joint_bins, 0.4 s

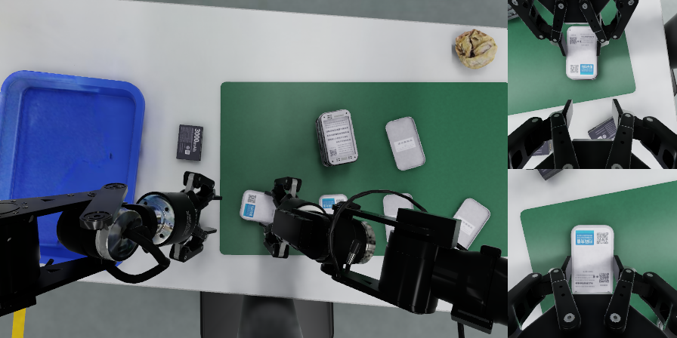R joints 52 1 -14 66 -122 30 1, 236 7 36, 5 34 -94, 99 -15 0, 59. L joints -65 23 24 -92 -45 23 14, 230 108 91, -5 -36 -93, -99 14 0, 57. Camera 307 31 695, 1 1 -100, 4 -100 -1

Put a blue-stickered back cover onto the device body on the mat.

124 128 133 125 120 129 131 155 128 128 128 128 128 128 128 164
